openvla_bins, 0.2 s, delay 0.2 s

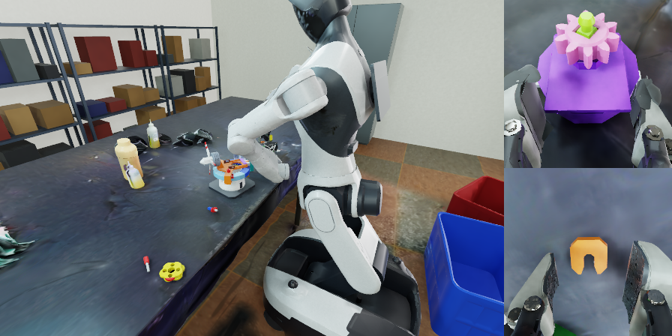R 73 -192 1769, -16 75 64, 77 -30 56, 52. L 110 -38 1425, -4 -23 97, 100 -2 4, 65. Camera 684, 0 -88 -47

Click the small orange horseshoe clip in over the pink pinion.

128 128 129 127 128 128 20 128 128 128 128 128 128 51
